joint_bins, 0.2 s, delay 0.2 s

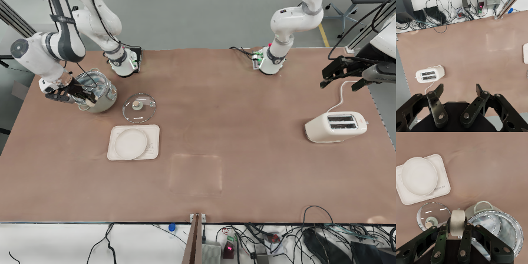R joints -9 -22 -1 -155 2 133 2, 374 -580 195, -2 3 -100, -19 -98 -2, 33. L joints 5 -3 -15 -86 1 86 -1, 533 448 515, 3 1 -100, -13 -99 -1, 84. Camera 827 29 935, -34 -2 -94, 0 100 -2

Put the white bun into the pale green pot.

120 118 122 118 123 129 124 99 128 128 128 128 128 128 128 254
